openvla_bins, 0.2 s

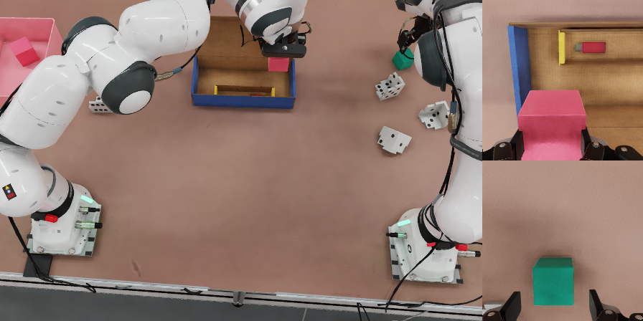R 583 -384 1353, -1 40 92, 94 -32 15, 73. L 120 -339 1252, -1 26 97, -100 -3 0, 56. Camera 1166, 2 -39 -92

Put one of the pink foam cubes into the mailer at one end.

128 128 128 128 128 128 209 128 128 128 128 128 128 46
